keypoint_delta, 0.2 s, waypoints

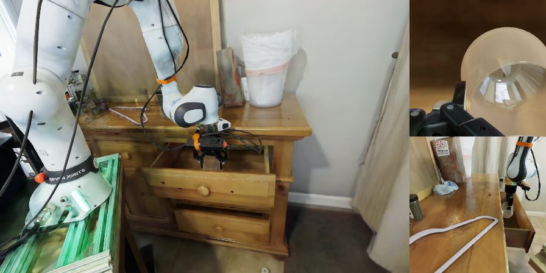R -23 498 692, -1 100 0, -97 -1 25, 77. Camera 348, -5 45 89, 99 11 0

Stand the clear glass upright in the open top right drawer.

R499509499470500511538502493
